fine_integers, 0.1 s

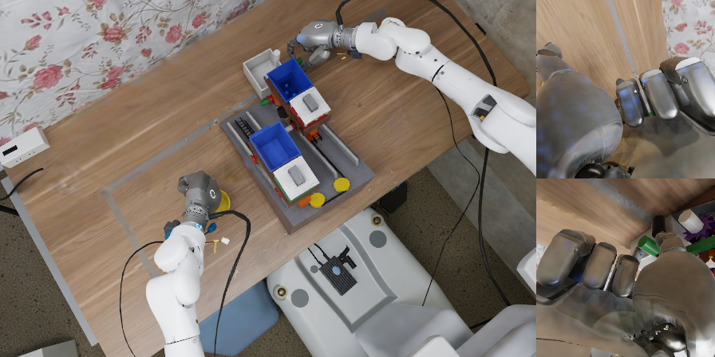R 735 -164 78, 2 26 -97, -100 7 -1, 24, tips -60 -144 236, -57 -176 236, -29 -143 139, -8 -143 134, 11 -149 126. L 575 300 128, 61 38 -70, 54 -84 2, 88, tips -77 118 220, -79 224 220, -33 153 124, -12 156 120, 8 161 112. Camera 275 271 1205, 20 -14 -97, -58 -81 0
73479,-16438,7847,-19996,21492,2575,2402,-6022,-14429,23551,-5690,-17573,23564,-2905,-14279,13893,-829,-14337,13416,1136,-14893,12605,57523,29963,12834,-26051,-7785,-11094,8817,-7732,11839,21984,-7924,22405,22015,-3294,15341,12378,-1152,15566,11959,810,16135,11240

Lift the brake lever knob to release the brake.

73492,-16448,7858,-19973,21508,2568,3352,-6206,-14100,23644,-5832,-17962,23670,-2906,-14279,13892,-829,-14338,13415,1135,-14895,12603,57528,29978,12821,-26038,-7799,-11112,9019,-7721,11884,21995,-7892,22329,22038,-3299,15350,12364,-1152,15566,11958,810,16135,11239
